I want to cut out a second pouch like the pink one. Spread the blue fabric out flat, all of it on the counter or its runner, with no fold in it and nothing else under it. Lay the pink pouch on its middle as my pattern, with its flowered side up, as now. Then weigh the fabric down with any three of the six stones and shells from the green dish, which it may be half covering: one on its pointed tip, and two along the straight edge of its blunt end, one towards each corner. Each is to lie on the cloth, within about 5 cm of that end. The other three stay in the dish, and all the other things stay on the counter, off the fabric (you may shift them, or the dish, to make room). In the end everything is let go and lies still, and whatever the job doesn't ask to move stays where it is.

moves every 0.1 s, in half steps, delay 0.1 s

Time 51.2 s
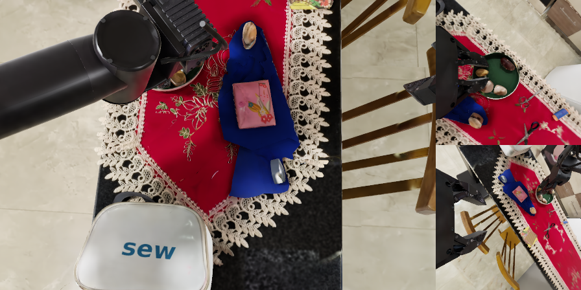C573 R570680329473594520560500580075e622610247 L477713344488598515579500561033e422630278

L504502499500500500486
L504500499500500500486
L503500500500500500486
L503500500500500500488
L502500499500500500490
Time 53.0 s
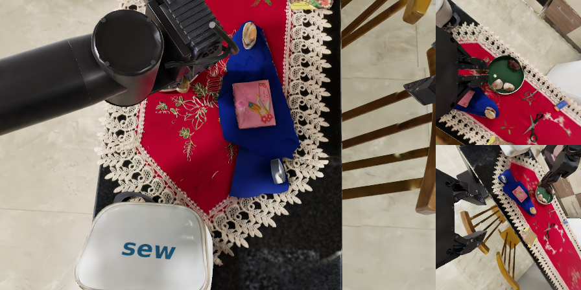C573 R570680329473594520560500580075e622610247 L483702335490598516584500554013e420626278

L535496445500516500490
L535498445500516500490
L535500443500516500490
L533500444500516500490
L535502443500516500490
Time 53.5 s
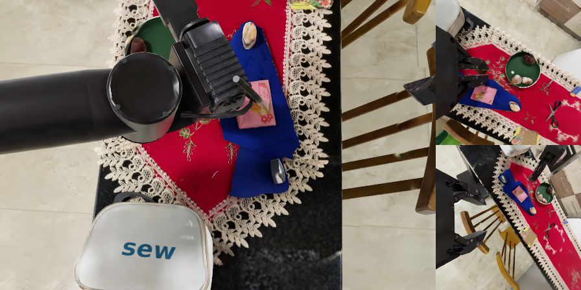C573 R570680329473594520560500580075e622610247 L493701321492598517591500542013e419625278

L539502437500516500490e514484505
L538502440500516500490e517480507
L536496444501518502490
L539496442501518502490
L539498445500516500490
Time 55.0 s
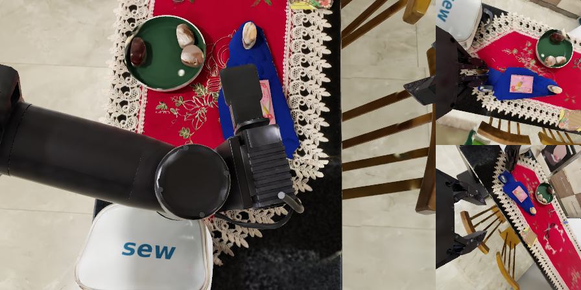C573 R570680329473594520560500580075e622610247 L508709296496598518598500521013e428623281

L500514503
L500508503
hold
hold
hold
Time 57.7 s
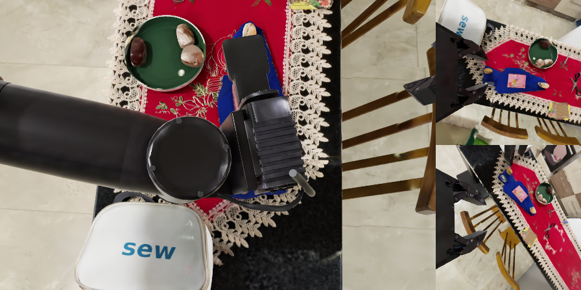C573 R570680329473594520560500580075e622610247 L508687298495598517598501519077e427614280

L502470513e493498497
L498496504e496508501
hold
hold
hold
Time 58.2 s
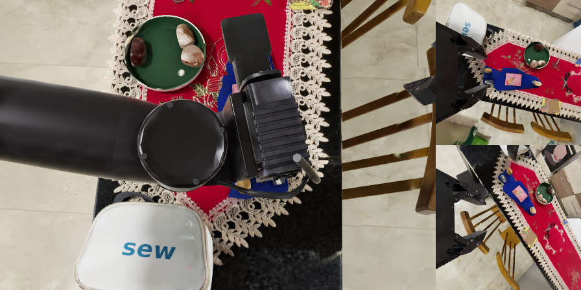C573 R570680329473594520560500580075e622610247 L508683300495598518598501520079e426612280

hold
hold
hold
hold
hold
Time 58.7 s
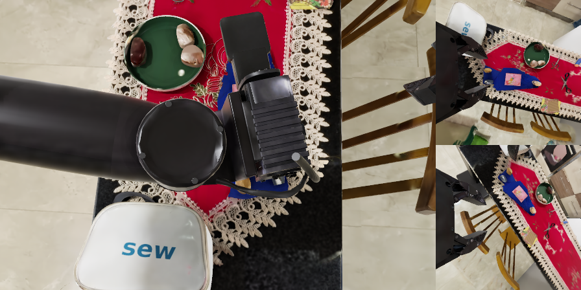C573 R570680329473594520560500580075e622610247 L508683300496598518598501521079e426612280

hold
hold
hold
hold
hold
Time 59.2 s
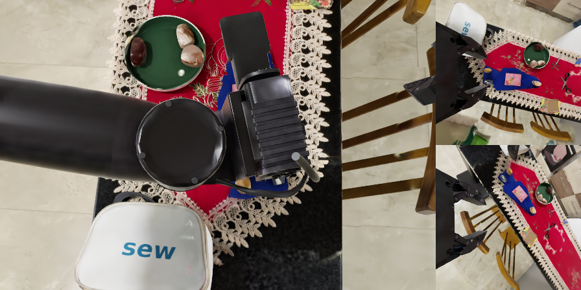C573 R570680329473594520560500580075e622610247 L508683300496598518598500521079e426612280

done
